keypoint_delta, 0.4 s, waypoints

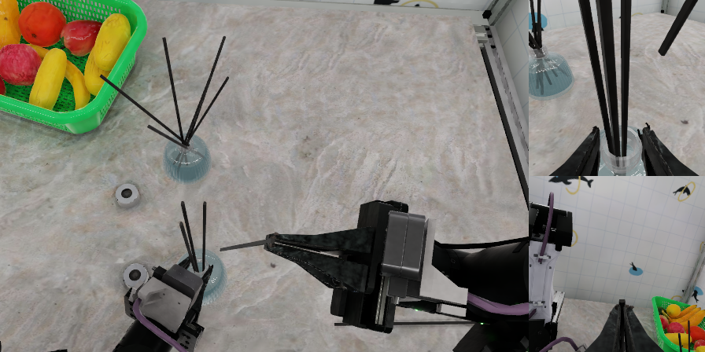R 47 362 123, -97 -18 13, 17 -24 95, 3. L -34 634 175, 46 21 87, 88 1 -47, 28. Camera 708, 8 89 45, 100 -9 0

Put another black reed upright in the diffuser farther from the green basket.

R484516508500502500497506492 L500500500491500505509500495
